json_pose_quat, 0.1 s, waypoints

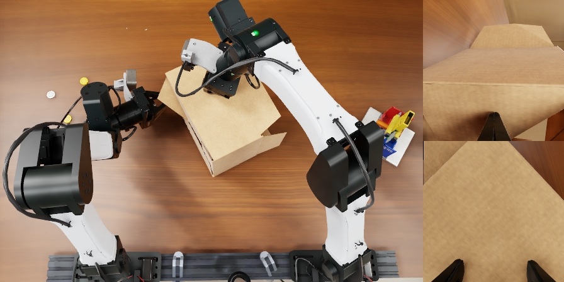R 405 30 161, 15 37 -92, 95 -30 3, 48. L 401 134 83, 50 -83 -23, 6 -23 97, 0. Camera 29 37 896, 30 -1 -95, -1 -100 0
{"right": {"position": [0.405, 0.030, 0.161], "rotation": [0.106, -0.788, -0.581, -0.173], "gripper": 0.048}, "left": {"position": [0.401, 0.134, 0.083], "rotation": [0.592, 0.762, 0.183, 0.187], "gripper": 0.000}}

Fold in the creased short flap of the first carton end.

{"right": {"position": [0.401, 0.031, 0.149], "rotation": [0.113, -0.788, -0.585, -0.154], "gripper": 0.049}, "left": {"position": [0.388, 0.129, 0.063], "rotation": [0.584, 0.766, 0.218, 0.157], "gripper": 0.001}}
